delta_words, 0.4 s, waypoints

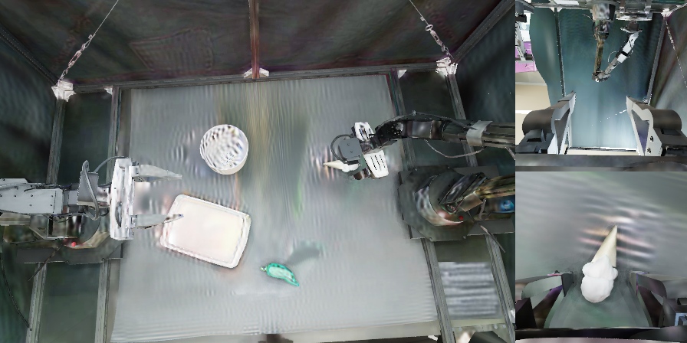R 247 894 290, -39 91 -12, -26 1 97, 68. L -159 618 137, 100 -2 6, -6 4 100, 68. Camera 912, -1 96 29, 100 1 0

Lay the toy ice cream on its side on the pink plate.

R left 1 up 2 near 1 tipaway 0 L right 0
